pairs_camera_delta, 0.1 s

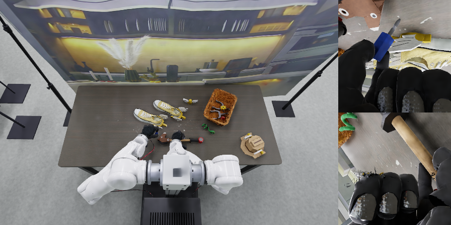R 78 209 1397, 17 47 86, -3 88 -47, 11, tips 12 -146 198, 10 -158 188, 2 -128 109, 15 -127 98, 24 -125 89. L -82 149 1327, 70 34 63, -10 -82 56, 12, tips -7 150 186, -2 162 181, -18 123 105, -6 123 92, 0 126 80. Camera 1347, 2 -47 -88

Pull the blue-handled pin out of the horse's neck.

R: position x=+0 y=+0 z=+0 rotation rx=+0.0 ry=+0.0 rz=+0.0 grip=-11 thumb thumb_x=-1 thumb_y=-1 thumb_z=+0 index index_x=+0 index_y=+0 index_z=+0 little little_x=+0 little_y=+0 little_z=+0 | L: position x=-28 y=-8 z=+3 rotation rx=-0.1 ry=-8.2 rz=+3.2 grip=-12 thumb thumb_x=+0 thumb_y=+0 thumb_z=+0 index index_x=+0 index_y=+0 index_z=+0 ring ring_x=+0 ring_y=+0 ring_z=+0 little little_x=+0 little_y=+0 little_z=+0
